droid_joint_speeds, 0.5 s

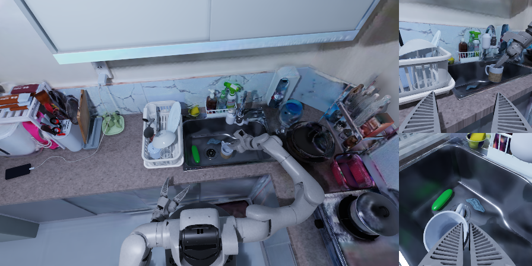R joints -10 -76 -38 -115 65 -61 21, 556 -223 239, 41 41 -81, 70 -71 -1, 11. L joints 137 15 -6 -158 -4 -5 -12, 289 111 308, 88 -40 -25, -42 -91 0, 118. Camera -91 -2 1462, 52 -2 -85, -4 -100 -1

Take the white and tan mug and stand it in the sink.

[-0.15, 0.16, -0.06, 0.31, -0.42, 0.25, 0.24, 1.00, -0.02, 0.01, 0.00, 0.00, 0.00, 0.01, 0.00, 0.01]
